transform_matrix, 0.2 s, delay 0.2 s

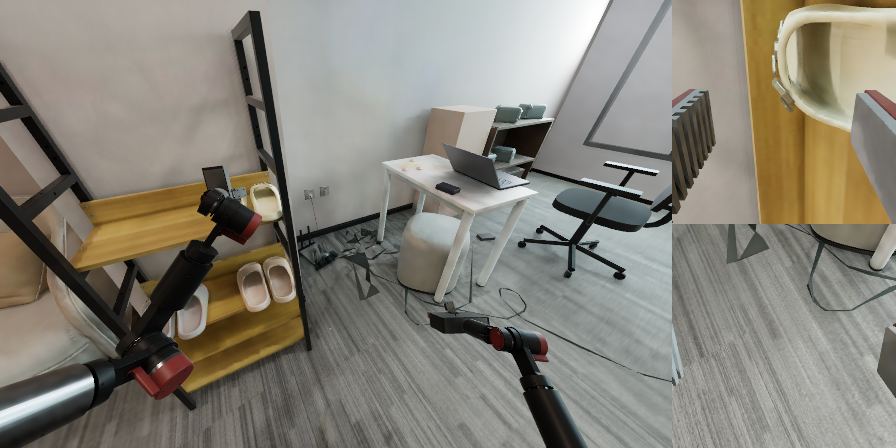R 597 -384 546, 71 1 -71, 0 -100 -2, 70. L 720 307 973, 87 32 -37, -34 -13 -93, 47. Base. Camera 102 -3 1270, 83 -1 -55, -2 -100 -1
right matrix: 0.706 0.003 0.708 0.597 -0.010 -1.000 0.014 -0.384 0.708 -0.017 -0.706 0.546; gripper: 0.070
left matrix: 0.349 -0.341 0.873 0.720 -0.937 -0.130 0.324 0.307 0.003 -0.931 -0.365 0.973; gripper: 0.047
base: 0.000 0.000 0.000

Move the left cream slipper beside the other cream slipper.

done
